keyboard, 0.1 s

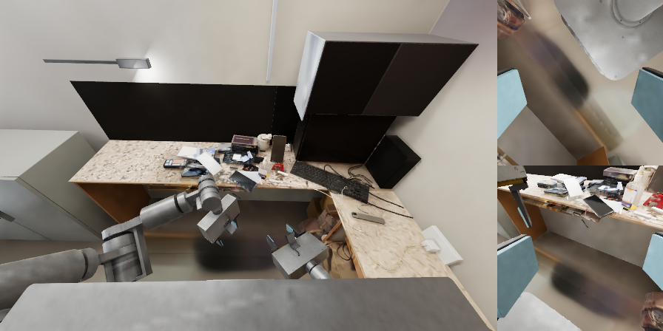R 124 615 266, -44 42 80, 88 0 48, 82. L -75 667 291, 15 98 -10, -59 1 -81, 82. Base. Camera 774, 1 70 71, 100 -2 0

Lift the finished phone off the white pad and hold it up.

B 5 0 0.0
